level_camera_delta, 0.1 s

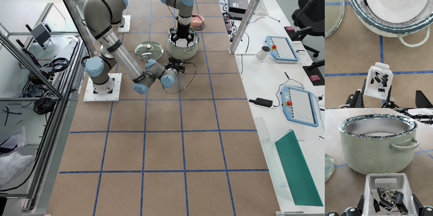R 104 917 868, 25 46 85, 96 0 -28, 64. L 123 781 913, 0 100 0, 100 0 -5, 78. Camera 1015, 0 88 48, 100 0 0

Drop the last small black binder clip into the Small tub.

R498522493501503500460 L500500500500500500499
